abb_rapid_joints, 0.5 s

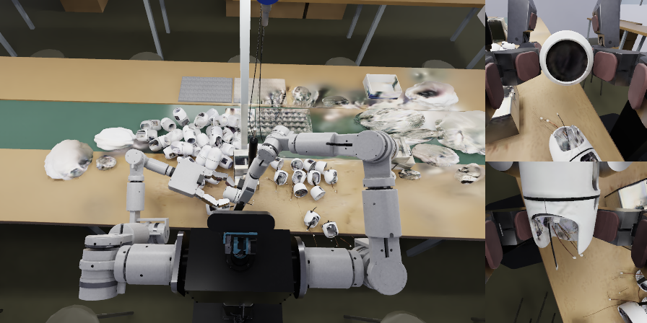R joints 26 94 137 81 -46 44 -16, 378 1 147, 6 20 -98, 95 -30 0, 41. L joints -111 -93 88 -94 -82 111 66, 384 41 185, -26 -94 -21, -96 26 0, 47. Camera -190 8 1415, 52 -1 -85, 2 -100 2
T_ROB_R: MoveAbsJ [25.8,93.7,136.5,80.7,-46.1,44.4,-16.0], vmax, fine, tool0;
T_ROB_R: g_MoveTo 41.3;
T_ROB_L: MoveAbsJ [-111.1,-93.4,88.5,-94.1,-82.0,111.0,65.8], vmax, fine, tool0;
T_ROB_L: g_MoveTo 46.5;

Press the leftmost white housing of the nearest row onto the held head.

T_ROB_R: MoveAbsJ [25.9,93.9,136.7,80.6,-45.9,44.3,-16.0], vmax, fine, tool0;
T_ROB_R: g_MoveTo 100.6;
T_ROB_L: MoveAbsJ [-110.9,-93.7,88.5,-94.0,-82.0,110.8,65.9], vmax, fine, tool0;
T_ROB_L: g_MoveTo 31.2;
